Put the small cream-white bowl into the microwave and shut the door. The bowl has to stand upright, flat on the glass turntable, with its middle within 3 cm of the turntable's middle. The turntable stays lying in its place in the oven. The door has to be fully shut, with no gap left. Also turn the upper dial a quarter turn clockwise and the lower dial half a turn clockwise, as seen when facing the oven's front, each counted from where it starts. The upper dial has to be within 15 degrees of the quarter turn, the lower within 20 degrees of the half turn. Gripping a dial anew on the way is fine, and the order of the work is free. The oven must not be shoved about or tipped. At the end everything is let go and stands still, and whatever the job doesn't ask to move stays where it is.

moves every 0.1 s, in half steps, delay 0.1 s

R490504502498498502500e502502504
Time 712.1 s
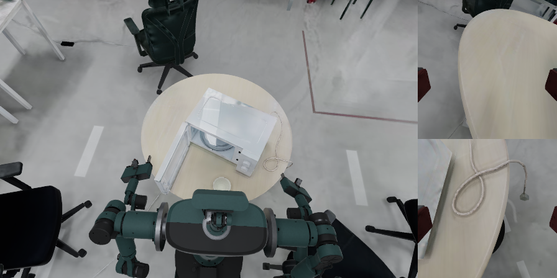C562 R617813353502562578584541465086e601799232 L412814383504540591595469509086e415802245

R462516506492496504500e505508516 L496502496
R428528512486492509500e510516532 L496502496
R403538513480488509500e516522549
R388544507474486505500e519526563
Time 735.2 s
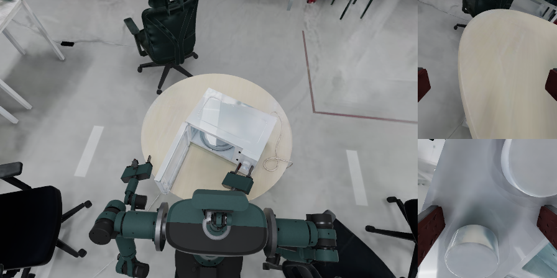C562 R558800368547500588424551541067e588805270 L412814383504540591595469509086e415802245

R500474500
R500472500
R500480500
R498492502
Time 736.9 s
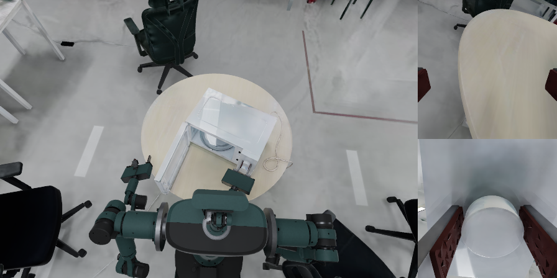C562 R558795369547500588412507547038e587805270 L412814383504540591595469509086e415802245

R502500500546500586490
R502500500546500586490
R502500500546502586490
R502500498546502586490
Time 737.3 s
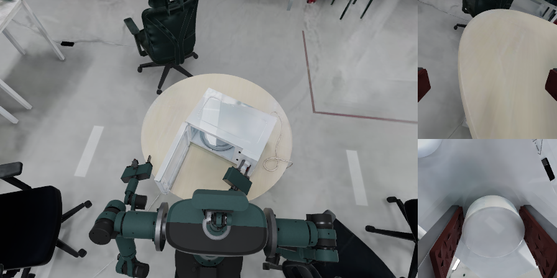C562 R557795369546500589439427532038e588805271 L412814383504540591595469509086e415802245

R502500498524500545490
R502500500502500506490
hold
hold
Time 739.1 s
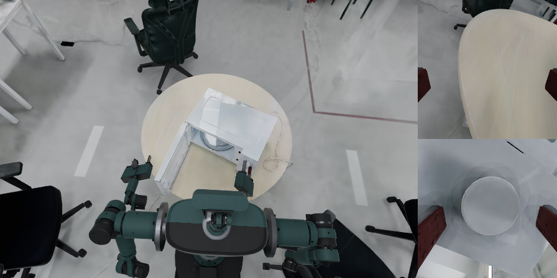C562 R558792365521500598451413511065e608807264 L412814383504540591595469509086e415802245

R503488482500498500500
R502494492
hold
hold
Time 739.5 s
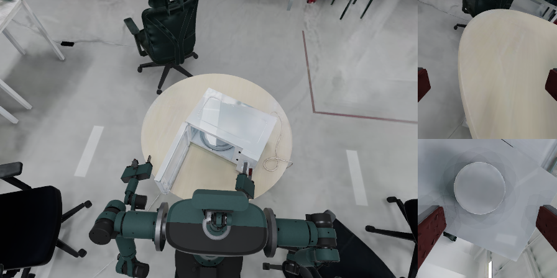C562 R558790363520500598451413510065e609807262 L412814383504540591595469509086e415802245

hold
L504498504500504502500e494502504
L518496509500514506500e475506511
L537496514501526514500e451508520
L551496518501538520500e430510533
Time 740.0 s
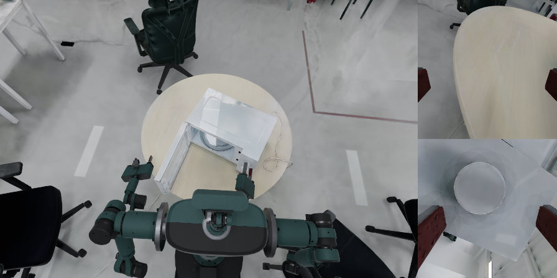C562 R558790363520500598451413510065e609807262 L415814384511541591597475499086e409802248

L561494515501546526500e414508544
L565496509501552530500e404502553
L564498501502558532500e399494561
L560500491502558534500e401486565
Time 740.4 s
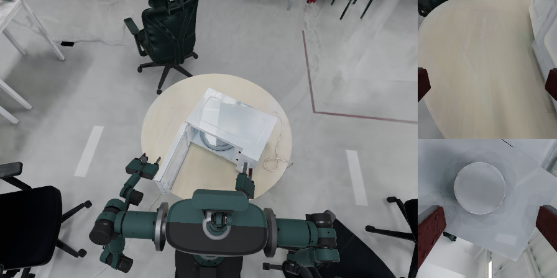C562 R558790363520500598451413510065e609807262 L429814386536546581592497461086e390802258

L551502483504556534500e409480563
L541506478504552532500e419474556
L529506477503544526500e432474549
L517504479501532518500e450476536
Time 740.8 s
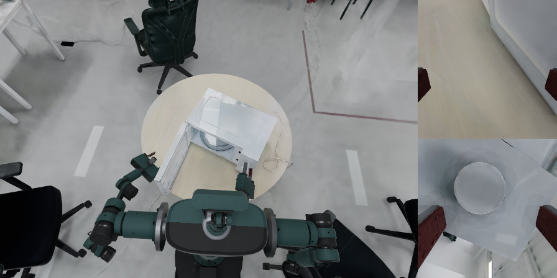C562 R558790363520500598451413510065e609807262 L439815382553554565568518429086e374799269

L507502488500518510500e471486521
L504500496500508504500e490494508
hold
hold
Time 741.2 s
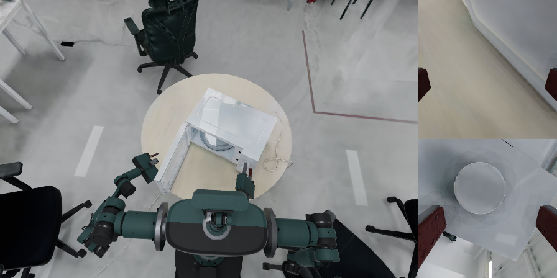C562 R558790363520500598451413510065e609807262 L440815380556557560561520423086e369796273

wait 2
L502504500498498500500e506504500
L512512503494496496500e514510505
L526520505485492489500e525518515
L540528506477488485500e537524524
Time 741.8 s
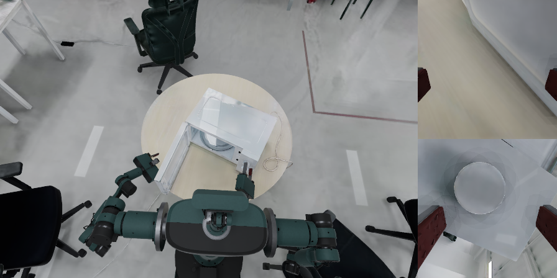C562 R558790363520500598451413510065e609807262 L442817380556558559563516424086e371798275

L557530509473486483500e550530534
L573530510471484481500e560532543
L589526510467482482500e571530551
L601516509465484482500e579528558
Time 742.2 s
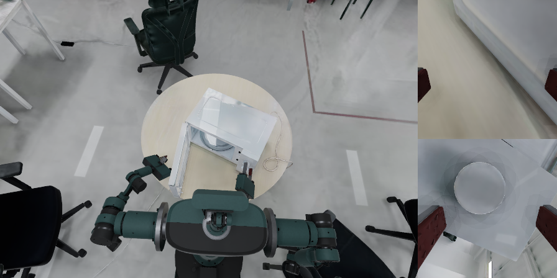C562 R558790363520500598451413510065e609807262 L458825381557564551573487433086e384804284

L613504509467484482500e583522564
L620494506469484483500e585514568
L622482506471486487500e590506570
L620470504476486491500e590498572
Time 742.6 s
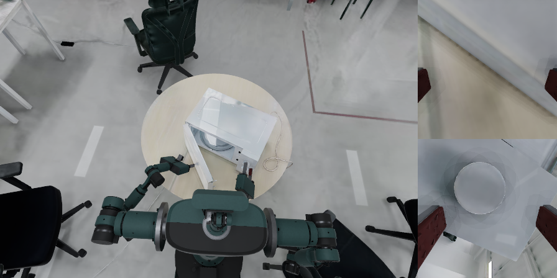C562 R558790363520500598451413510065e609807262 L480826382559569542577465447086e400808296

L614460500480486493500e585490568
L604454499484488497500e581484562
L590452500488490499500e575478556
L576452498492490498500e562478547
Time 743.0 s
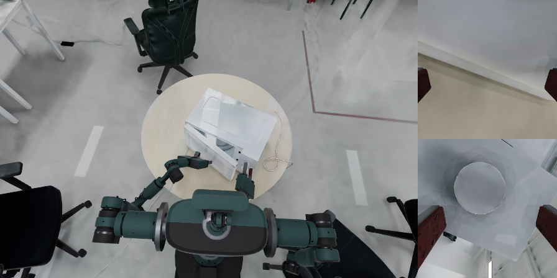C562 R558790363520500598451413510066e609807262 L503818382559572537580454462086e418806309

L560458497494490498500e550480538
L542468498498492500500e537484526
L524480499e523490515
L510492500e508496506
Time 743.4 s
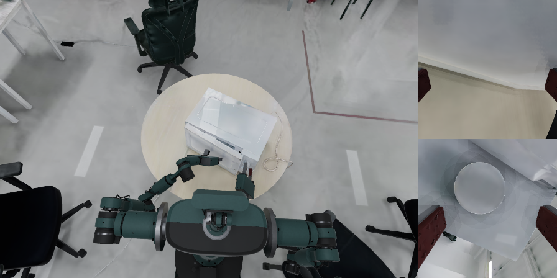C562 R558790363520500598451413510066e609807262 L515810381557573538582452468086e428802317

hold
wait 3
L500500504
L502500506
L504498506
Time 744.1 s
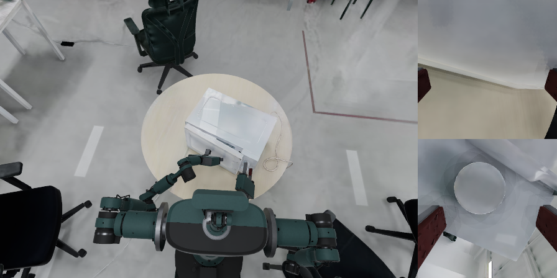C562 R558790363520500598451413510066e609807262 L516810381557573538582453468086e429801317

L504500506e523500487
L504500508e527502483
L504500506
L504500506
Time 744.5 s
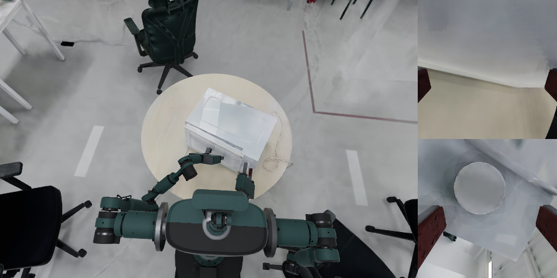C562 R558790363520500598451413510066e609807262 L517809383557573539582453468086e432801316

L504500506
L502498504
Le514500491
Le513502489
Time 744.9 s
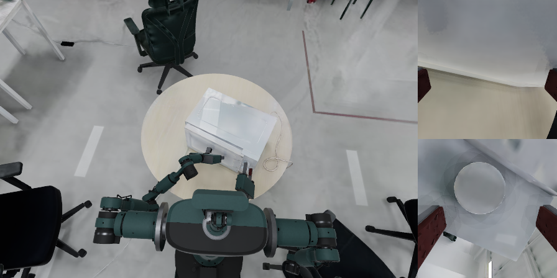C562 R558790363520500598451413510066e609807262 L517809384556573538582453468086e433801316

hold
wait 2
L498498496
L496494492
L493488486
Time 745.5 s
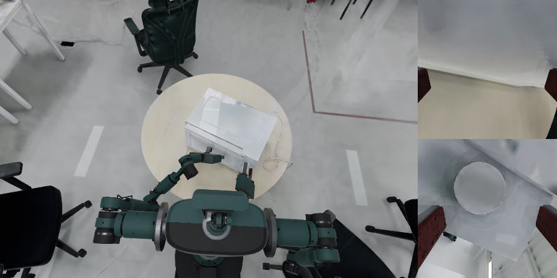C562 R558790363520500598451413510066e609807262 L517809384557573539582453469086e434801315

L491484482
L489484481e515504479
L493490488e519504479
L495490486
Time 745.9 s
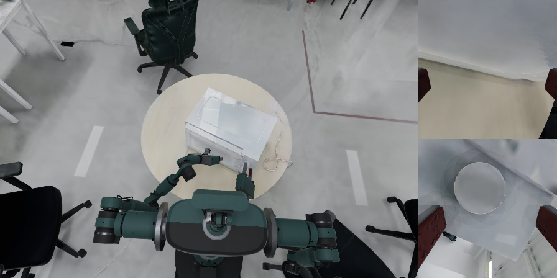C562 R558790363520500598451413510066e609807262 L515805380557573539582453468086e436802313

L491486482
L489484481
L491488486
L498494494e515500487
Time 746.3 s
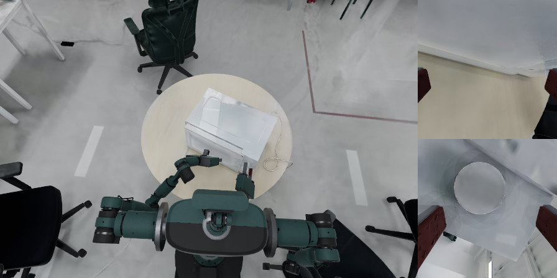C562 R558790363520500598451413510066e609807262 L513802377557573539582453468086e437802311

Le515500487
hold
hold
hold
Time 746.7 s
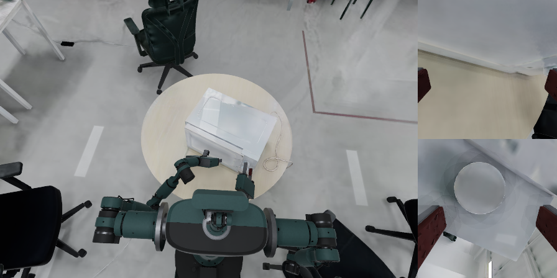C562 R558790363520500598451413510066e609807262 L513802376557573539582453468086e438802310

hold
hold
hold
hold
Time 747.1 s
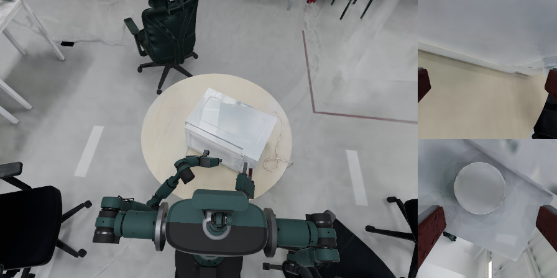C562 R558790363520500598451413510066e609807262 L513802376557573539582453468086e438802310

hold
hold
hold
hold
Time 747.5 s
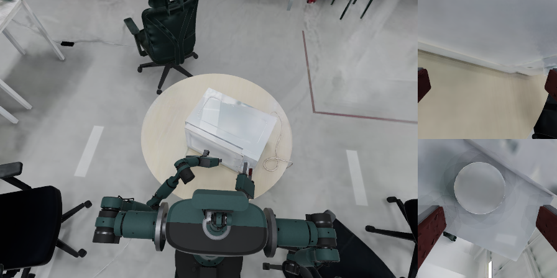C562 R558790363520500598451413510066e609807262 L513802376557573539582453468086e438802310

hold
hold
hold
hold
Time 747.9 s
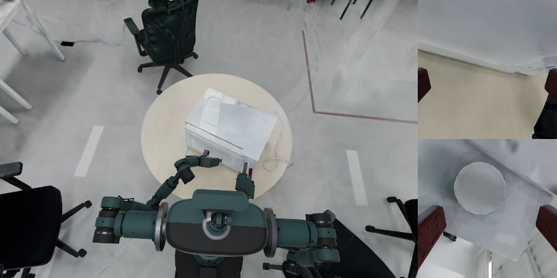C562 R558790363520500598451413510066e609807262 L513802376557573539582453468086e438802310

done
